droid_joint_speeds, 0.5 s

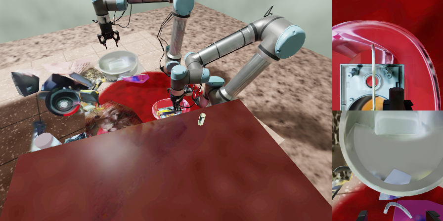R joints 59 -96 98 -92 -90 -115, 452 -368 313, 0 0 -100, -99 11 0, 72. L joints 64 -113 141 -117 -90 -6, 311 245 117, 0 0 -100, 34 94 0, 18. Camera 693 720 874, -34 -53 -78, -84 55 0

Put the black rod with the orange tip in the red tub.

[0.00, 0.00, 0.00, 0.00, 0.00, 0.00, 0.18, 0.00, 0.02, 0.02, -0.05, 0.00, 0.02, 0.62]
